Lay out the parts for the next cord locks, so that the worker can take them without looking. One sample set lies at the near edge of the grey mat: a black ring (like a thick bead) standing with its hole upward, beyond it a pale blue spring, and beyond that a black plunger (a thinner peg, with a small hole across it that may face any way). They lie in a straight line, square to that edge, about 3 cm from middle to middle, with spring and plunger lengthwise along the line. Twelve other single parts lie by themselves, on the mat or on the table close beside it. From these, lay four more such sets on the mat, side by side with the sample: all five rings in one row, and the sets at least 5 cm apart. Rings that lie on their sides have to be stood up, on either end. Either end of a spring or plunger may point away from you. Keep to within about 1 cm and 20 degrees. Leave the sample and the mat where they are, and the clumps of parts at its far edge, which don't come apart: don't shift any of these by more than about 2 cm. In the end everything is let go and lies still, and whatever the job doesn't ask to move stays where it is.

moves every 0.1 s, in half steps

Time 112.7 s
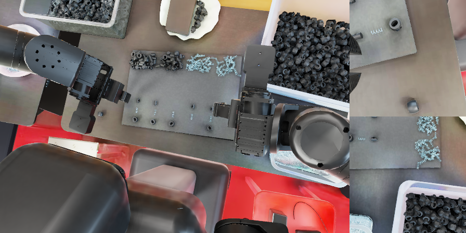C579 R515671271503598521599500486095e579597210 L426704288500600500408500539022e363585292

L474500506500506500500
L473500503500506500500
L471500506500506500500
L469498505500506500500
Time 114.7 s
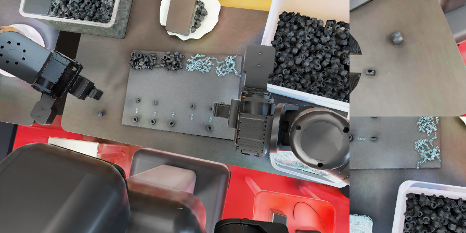C579 R515671271503598521599500486095e579597210 L405704292500600500417500555022e348585283

L493500500
L492500501500502500500
L492502501
L492504501500502500500
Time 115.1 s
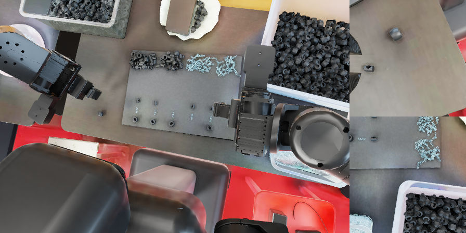C579 R515671271503598521599500486095e579597210 L404704292500600501418499557022e347585282

L493504500498504499500
L493504500
L492504501
L490504500500502500500
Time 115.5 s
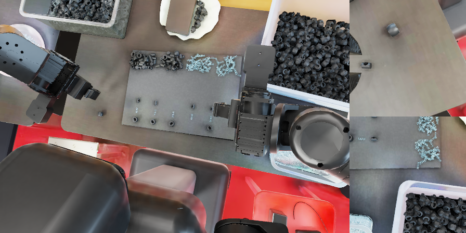C579 R515671271503598521599500486095e579597210 L402705292500600500419500558022e346585282

L493504500
hold
hold
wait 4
L498512499
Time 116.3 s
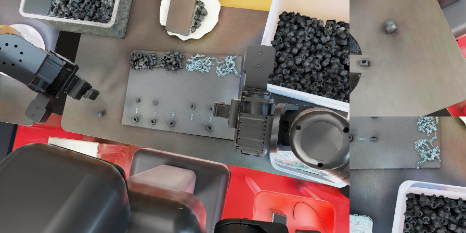C579 R515671271503598521599500486095e579597210 L401706292500600500419500559022e346586281

L496522495500502500500
L496526492
L497520493
L498518496
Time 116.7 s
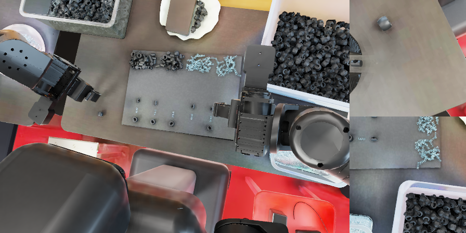C579 R515671271503598521599500486095e579597210 L401710291500600500420500560022e346588283

L498520499
L500514500
L501508498
L501504498
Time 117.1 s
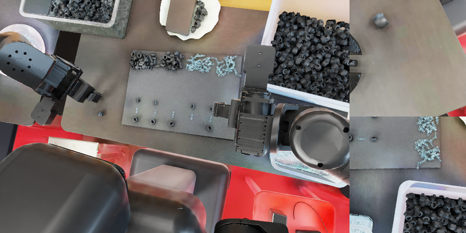C579 R515671271503598521599500486095e579597210 L401713291500600500420500559022e347589283

L500502500500502500494
L502500501500502500494
L502500501500500500489
L502500501500500500490
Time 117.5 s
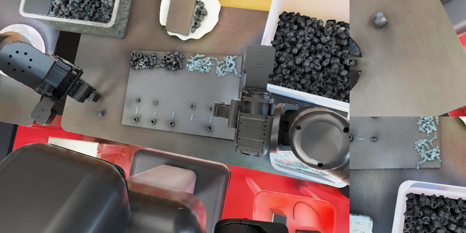C579 R515671271503598521599500486095e579597210 L401713291500600500420500560014e347589284

L501500498500500500491
L501500498500500500494
L501500498500500500495
L501500498500500500495
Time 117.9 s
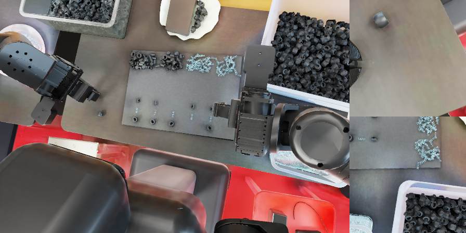C579 R515671271503598521599500486095e579597210 L401713291500600500420500560008e347589283

L501500498500500500495
L500488500500500500504
L500476500
L499472502
L499472502
